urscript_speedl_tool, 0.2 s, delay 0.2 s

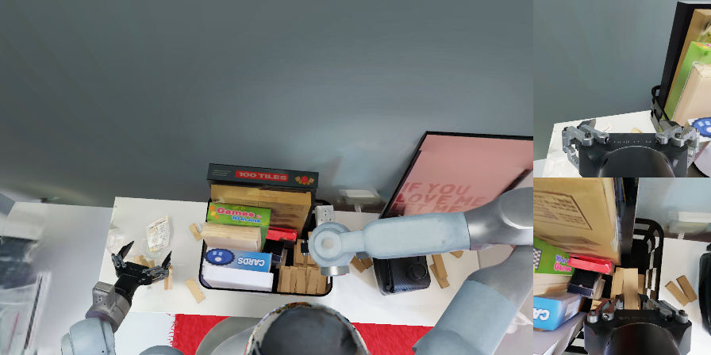R 128 1111 239, -1 98 18, 100 0 5, 22. L -298 1064 236, 22 56 80, 97 -1 -26, 104. Camera 1284, 0 93 37, 100 0 0

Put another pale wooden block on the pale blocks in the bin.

speedl(in_tool([-0.017, -0.002, 0.093, -0.06, 0.01, 0.14]), a=5) # right
rq_move(227) # right
speedl(in_tool([0.000, 0.000, 0.000, 0.00, 0.00, 0.00]), a=5) # left
rq_move(0) # left
